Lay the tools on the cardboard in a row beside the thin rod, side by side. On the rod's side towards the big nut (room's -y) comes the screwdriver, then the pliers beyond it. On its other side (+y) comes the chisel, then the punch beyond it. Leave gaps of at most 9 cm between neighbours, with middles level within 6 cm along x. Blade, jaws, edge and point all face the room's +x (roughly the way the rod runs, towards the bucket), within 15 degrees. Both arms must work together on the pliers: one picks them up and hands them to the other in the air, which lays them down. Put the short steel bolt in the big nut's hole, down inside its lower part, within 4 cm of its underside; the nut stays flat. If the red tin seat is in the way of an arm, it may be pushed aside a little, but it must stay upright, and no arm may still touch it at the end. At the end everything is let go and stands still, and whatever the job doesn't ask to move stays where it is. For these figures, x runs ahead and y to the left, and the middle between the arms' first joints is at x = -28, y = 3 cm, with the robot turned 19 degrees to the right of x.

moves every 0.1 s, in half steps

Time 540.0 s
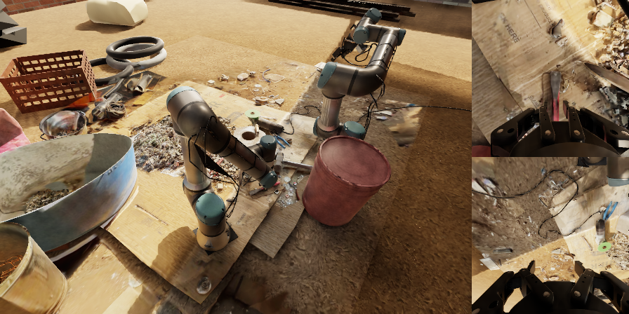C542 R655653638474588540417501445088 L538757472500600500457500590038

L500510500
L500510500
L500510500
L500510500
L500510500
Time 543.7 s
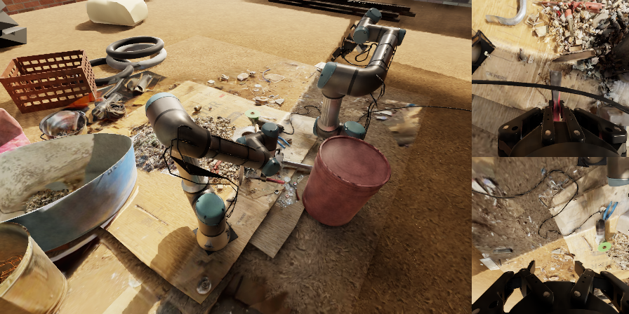C542 R655653638474588540417501445088 L538739472500600500528500596019

L503450501500562500490
L503450501500562500490
L503462501502548499490
L503472501502534499490
L503484501502520499490
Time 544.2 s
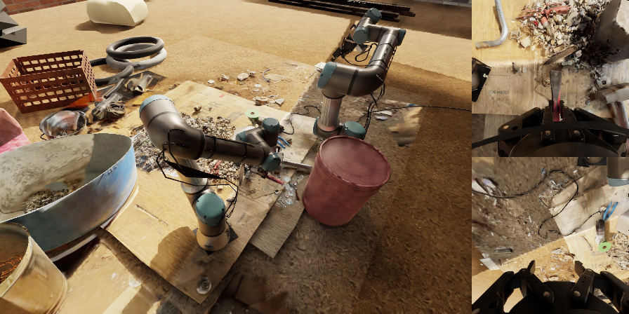C542 R655653638474588540417501445088 L538733472500600500553500585019

L503490501500510500490
L504494500
L504496500
L503498501
hold
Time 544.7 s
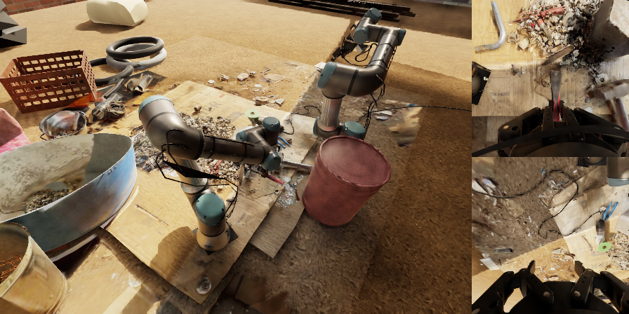C542 R655653638474588540417501445088 L538732472500600500556500583019

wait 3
L497502503
L486502512
L467502525
L443504539
L416506553
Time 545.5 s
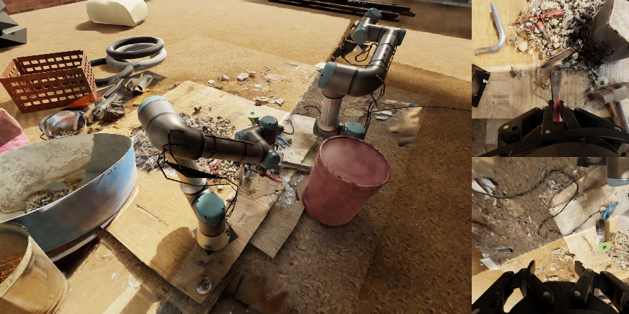C542 R655653638474588540417501445088 L535733475500600500556501583019

L385510563
L359510572
L331512573498500501490
L306514570
L283516560
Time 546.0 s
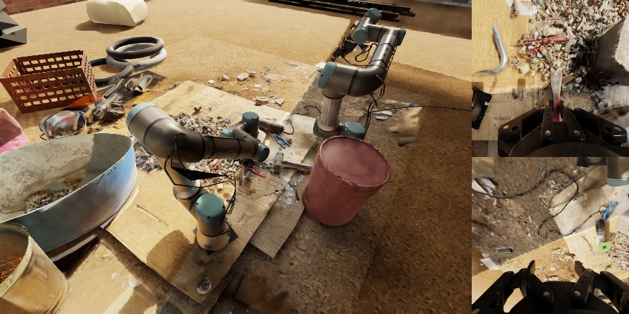C542 R655653638474588540417501445088 L514734485499600499556501583019

L262518547496500502490
L245518528
L300514514
L292514496
L284516475497500499490
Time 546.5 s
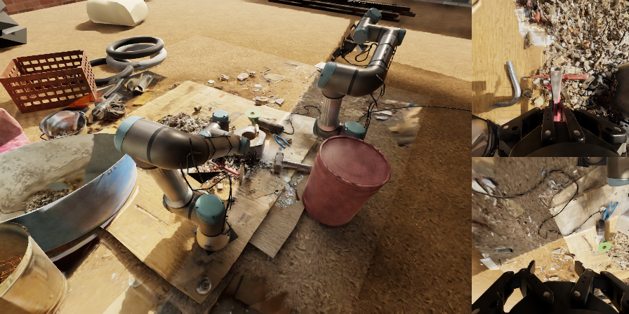C542 R655653638474588540417501445088 L481737490499600498556503583019

L261518452
L246520426497500497490
L301514434
L305516412
L309516391497500497490
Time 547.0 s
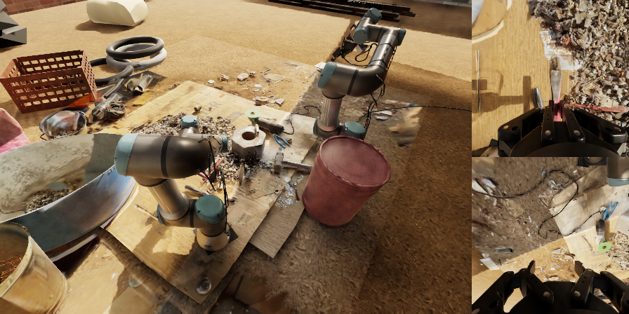C542 R655653638474588540417501445088 L447739482500600496556503583019

L305518365497500497490
L306518341498500494490
L318518323
L338518310500500494490
L362518304500500494490
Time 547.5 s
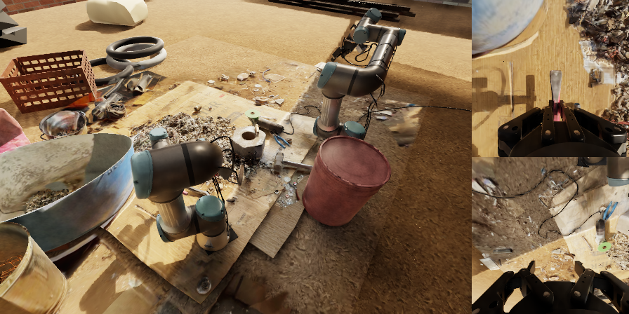C542 R655653638474588540417501445088 L419742459502600495556503583019

L385518303
L410516310500500496490
L429516319500500496490
L449514335
L463512353500500496490
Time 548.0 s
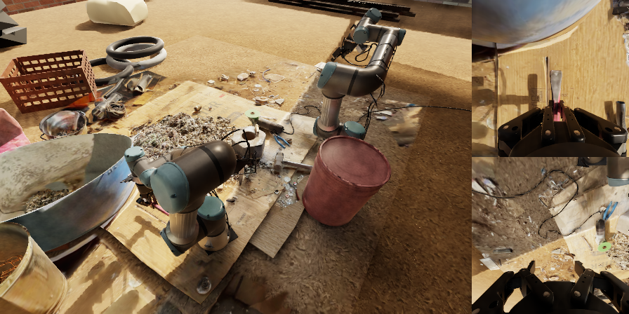C542 R655653638474588540417501445088 L405744432505600495556501583019

L476510376
L484508400
L491506428
L496504454
L499502472
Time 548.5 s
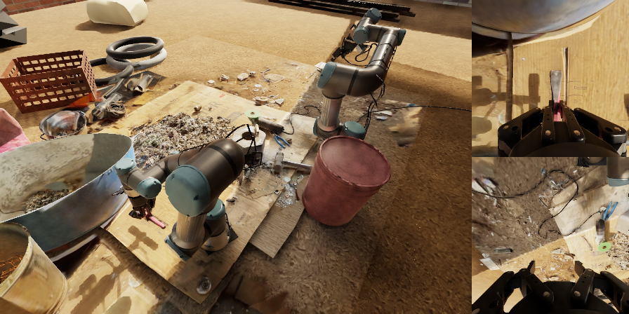C542 R655653638474588540417501445088 L403745418507600495556501583019

L500500485
L501500491
L500500496
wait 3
L498512501
L493522505
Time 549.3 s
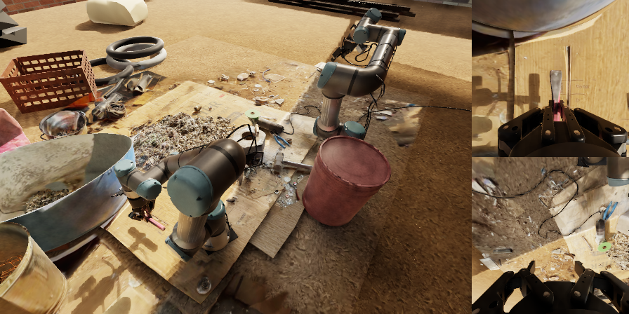C542 R655653638474588540417501445088 L402745416506600495556501583019

L490534508
L487540510
L486544512
L486546512
L487538510
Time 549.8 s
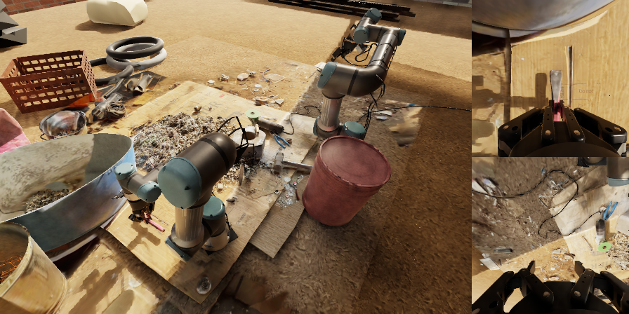C542 R655653638474588540417501445088 L400752418506600495556501583019

L490534508
L493528505
L497522503
L499518503
L499512503502500499514
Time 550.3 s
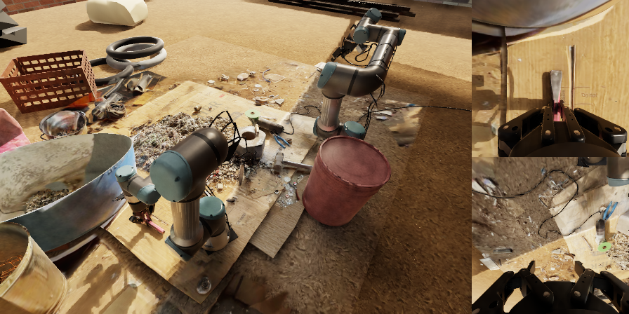C542 R655653638474588540417501445088 L400755418506600495556501583019

L499508503502500499510
L501504502502500499510
L501502502502500499510
L506492498
L508480494
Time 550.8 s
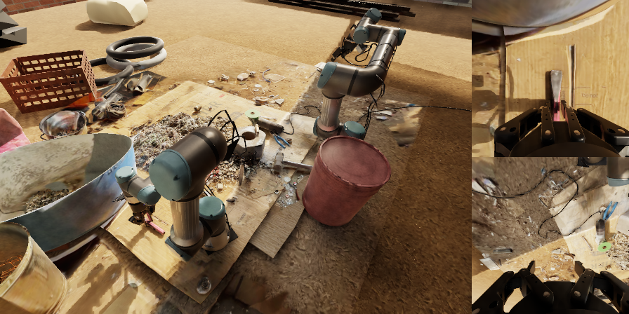C542 R655653638474588540417501445088 L400755418507600496556500583028

L511470491
L513464490
L510458492
L507454495
L504452498
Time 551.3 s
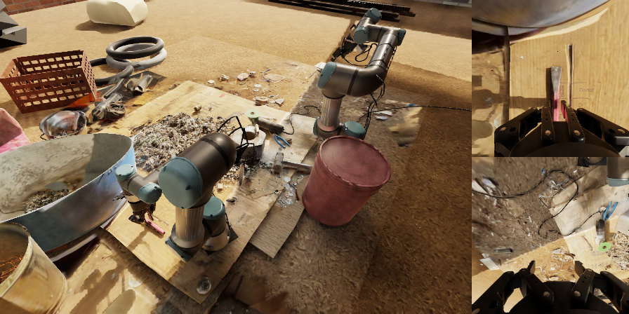C542 R655653638474588540417501445088 L402750417507600496556500583028

L500450500
L498448501
L498450501
L498450501
L498448501
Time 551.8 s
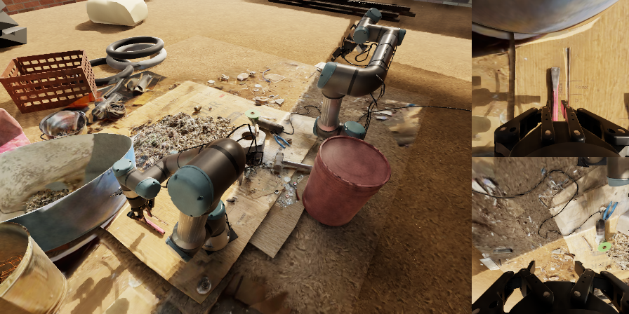C542 R655653638474588540417501445088 L402743417507600496556500583028

L499448503
L499448503
L499448503
L499450503
L499460503
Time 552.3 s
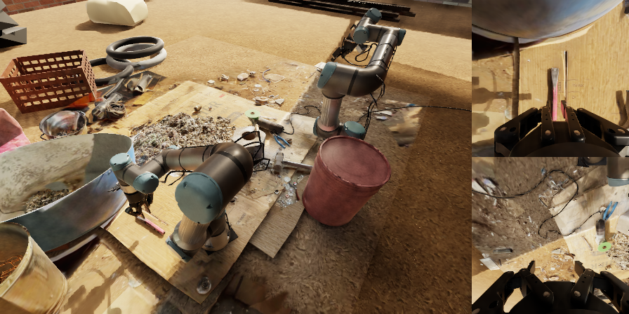C542 R655653638474588540417501445088 L402736417507600496556500583028

L499472503
L498482501
L500490500
L500494500
hold
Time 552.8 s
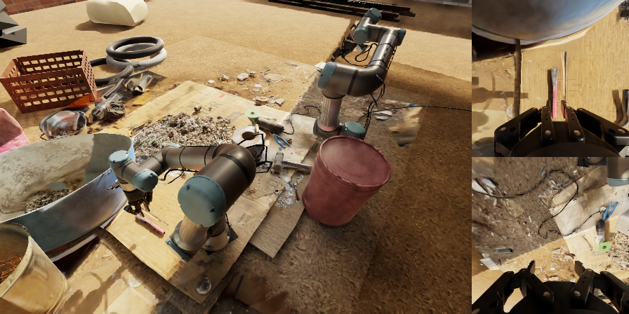C542 R655653638474588540417501445088 L402734417507600496556500583028

hold
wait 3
L500502504
L501504517498504501500
L504506535499508503500
L509508557499514503500
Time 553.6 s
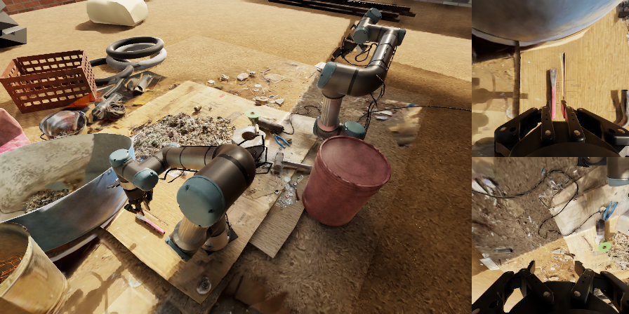C542 R655653638474588540417501445088 L402733419506600496557500582028

L515512583500520504500
L525516607500526504500
L538520627500532506500
L552522645501536508500
L569524660502542510500
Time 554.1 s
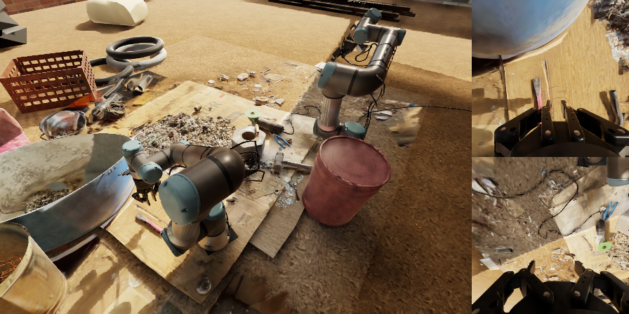C542 R655653638474588540417501445088 L406735435502600495568502573028

L589524671504546509500
L611526677506548510500
L635526678506552510500
L657528673508554510500
L677528665509554507500
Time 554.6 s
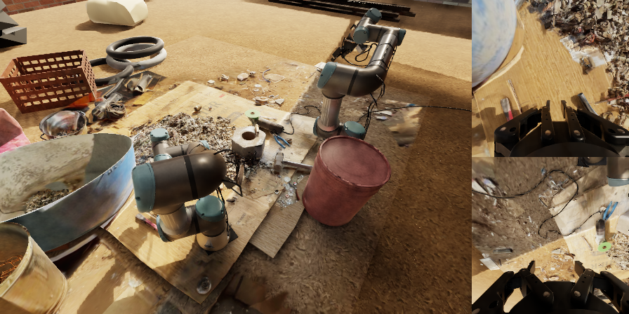C542 R655653638474588540417501445088 L422739462496600499584504554028

L697528650509556507500
L711526633511556506500
L725526612512556504500
L732524589512556504500
L737524568513554501500
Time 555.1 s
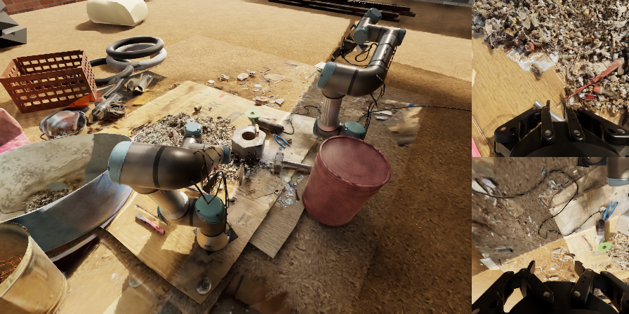C542 R655653638474588540417501445088 L454742482494600506596504528028

L734522546513552499500
L727520524512550497500
L715520506510548498500
L698518491509544496500
L678516480509540496500
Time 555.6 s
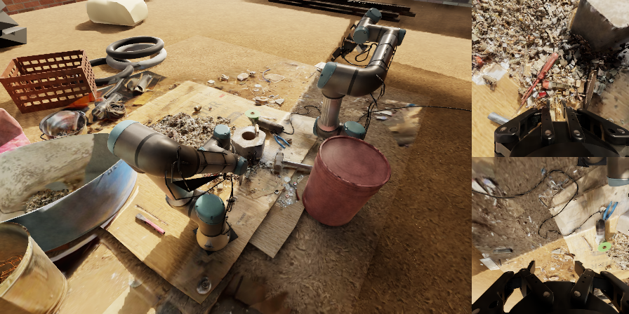C542 R655653638474588540417501445088 L487745487498599514600502503028

L655514472507534495500
L630512469505530496500
L602510470503524497500
L572508476504516498500
L545506483502510499500
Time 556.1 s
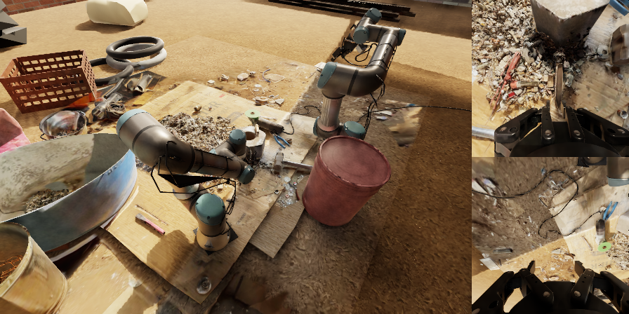C542 R655653638474588540417501445088 L506746483502599517599500488028

L524504490
L510504494
L505504496
hold
hold
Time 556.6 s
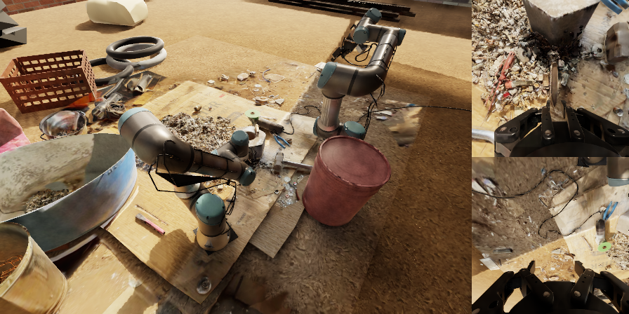C542 R655653638474588540417501445088 L508747482502598517599500486028

hold
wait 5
L499508503
L500516504
L500524504500498500500
L500528504
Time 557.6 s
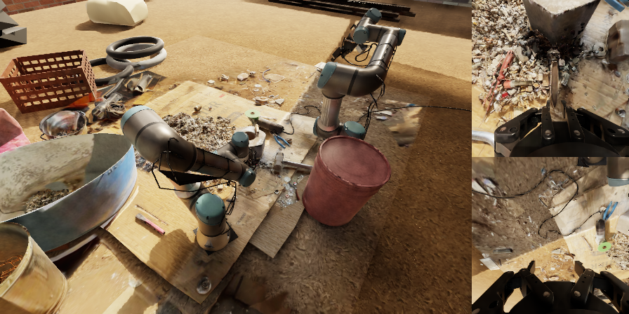C542 R655653638474588540417501445088 L508748482502598517599500486028

L501526502
L501524502
L500524504
L500522504
L500520504
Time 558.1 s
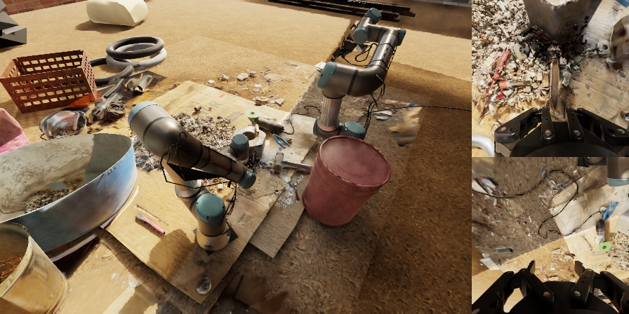C542 R655653638474588540417501445088 L508752482502599517599500487028

L500520504
L499518503
L501516502
L501514502
L501512502
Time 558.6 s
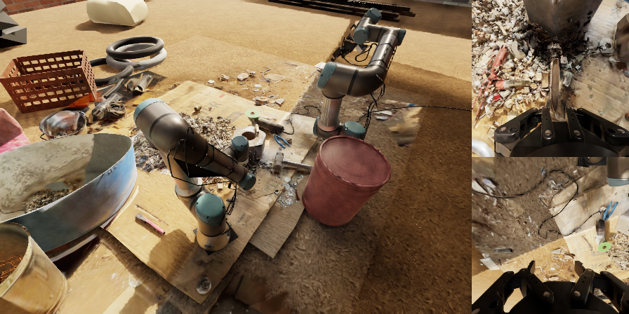C542 R655653638474588540417501445088 L508755483502598517599500487028

L501512502
L501510502
L499510503
L499510503
L499508503
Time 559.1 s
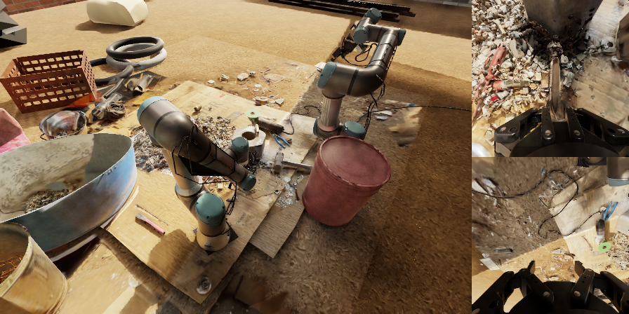C542 R655653638474588540417501445088 L508756483502598517599500487028

L501508502
L500506500
L500506500
L500508500
L501508502
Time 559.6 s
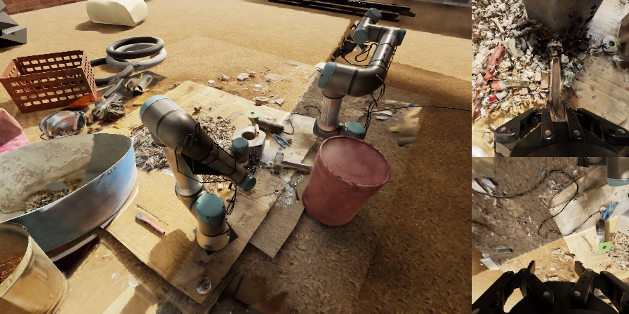C542 R655653638474588540417501445088 L508758483502598517599500487028

L501508502
L501508502
L500506500
L500504500
hold
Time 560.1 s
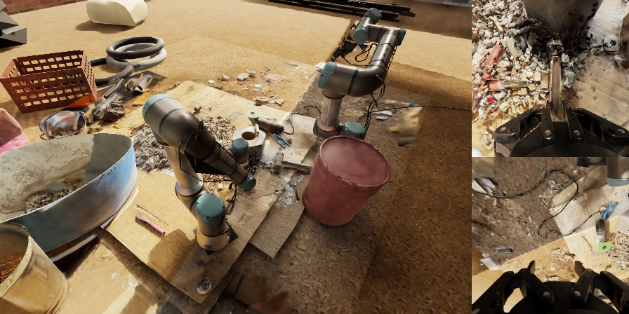C542 R655653638474588540417501445088 L508759484502598517599500487028

hold
hold
hold
L500500500500498500471
L500500500500498500471
L500500500500498500471
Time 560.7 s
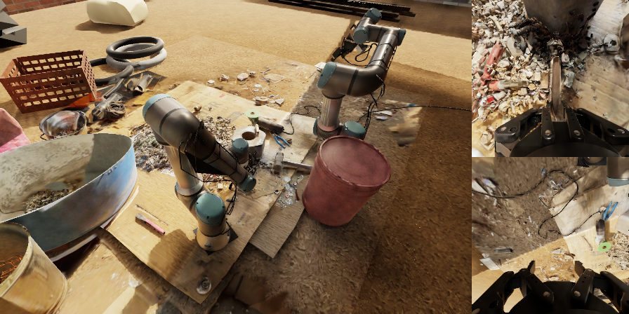C542 R655653638474588540417501445088 L508759484502599517599500488022

hold
L500498496500500500483
L498496490500500500482
L498494486500500500482
L497494482
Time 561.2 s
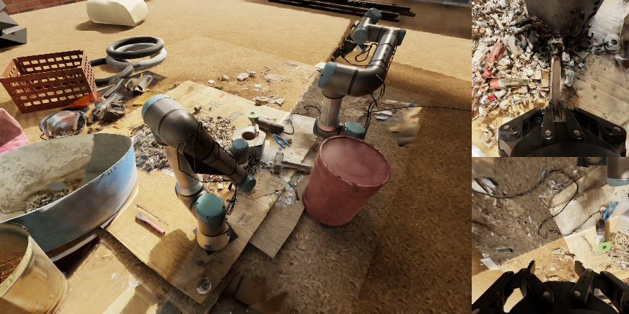C542 R655653638474588540417501445088 L508759483502599517599500488017

L498490475
L497490467
L496488460
L495486457
L494486455
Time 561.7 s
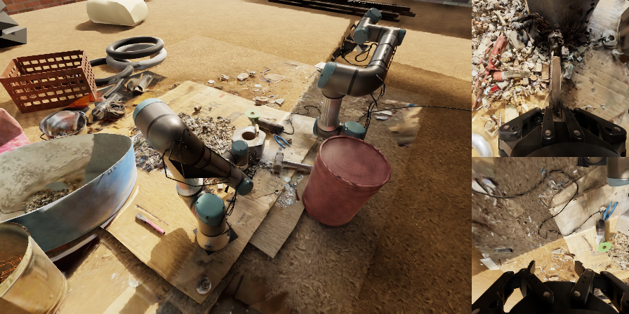C542 R655653638474588540417501445088 L507757478502599517599500488017

L494486455
L496490465
L498480475
L498472486
L500462494
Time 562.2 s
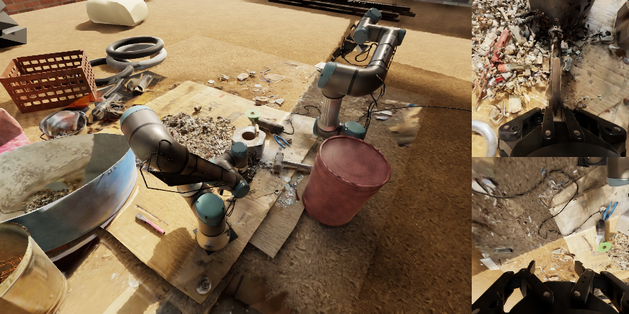C542 R655653638474588540417501445088 L507755472502599517599500488017

L501462497
L503458501
L503456501
L503452501502498499490
L503450501
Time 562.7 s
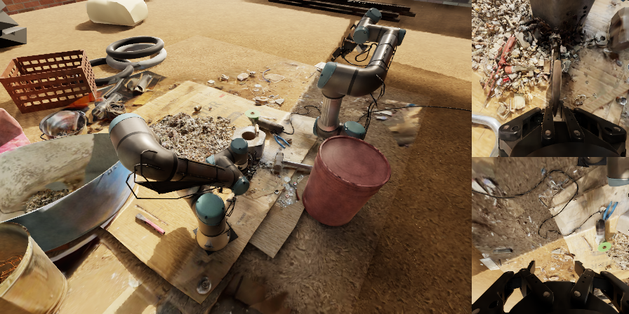C542 R655653638474588540417501445088 L507749472502599517599500489017

L503448501500496500490
L503448501
L503446501
L503452501500496500490
L503464501
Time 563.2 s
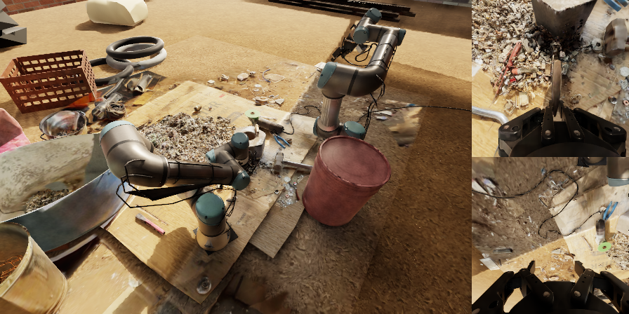C542 R655653638474588540417501445088 L507742472501599517600501491017

L503476501
L503486501
L501492502
L501494502
hold
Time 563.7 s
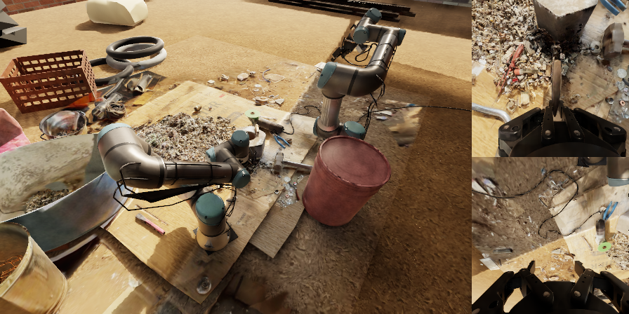C542 R655653638474588540417501445088 L507739472501599517600501492017

hold
hold
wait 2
L498502501499498498490
L489502505499490498490
L477504512499478498490
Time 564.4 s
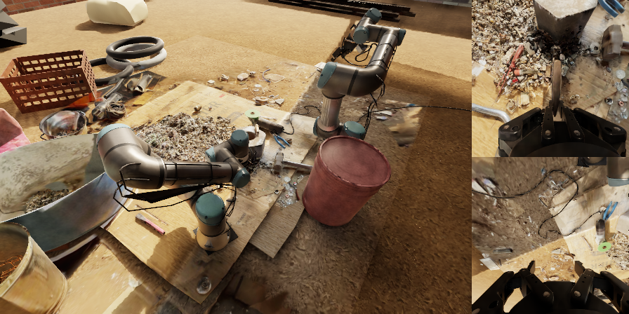C542 R655653638474588540417501445088 L507739473501599517600500493017

L460502519497462499490
L442502526497446497490
L422500532496428495490
L405498537496412495490
L386498539495398493490
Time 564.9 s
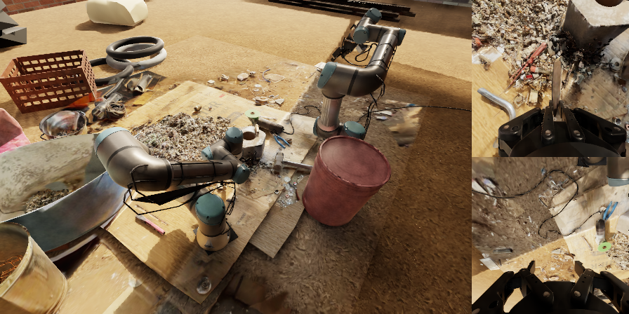C542 R655653638474588540417501445088 L497739477498599515597498522017

L366498538495384493490
L349498533497372493490
L333498526496360491490
L319500517496350491490
L307500505496340491490
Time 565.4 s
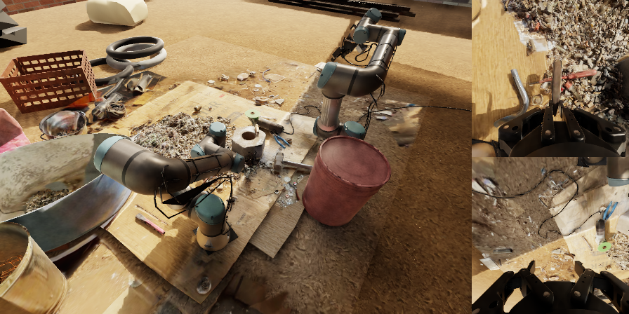C542 R655653638474588540417501445088 L474739482494599510562496578017

L296502490497332493490
L288502474497326493490
L284504454497322493490
L282506435497320493490
L283506415498318494490
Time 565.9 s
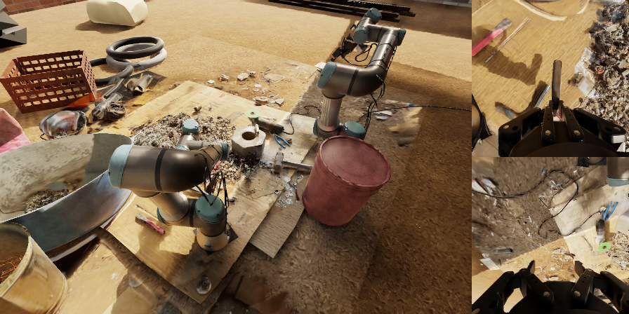C542 R655653638474588540417501445088 L443740478492600502477496597017

L287508396498318494490
L296508379498318494490
L308510361498320494490
L322512349496324495490
L337512338497328497490
